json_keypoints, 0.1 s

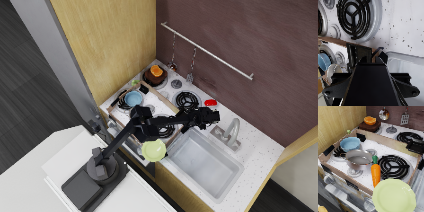R 368 -120 124, 1 55 -84, -2 -84 -55, 16. Camera -37 -301 946, 38 34 -86, 67 -75 1
{"arm": {"points": [367.1, -185.4, 224.0, 368.1, -104.5, 133.6, 367.3, -134.6, 113.8]}}

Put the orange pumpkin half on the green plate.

{"arm": {"points": [366.8, -187.0, 225.1, 367.6, -105.9, 134.8, 366.8, -136.4, 114.7]}}
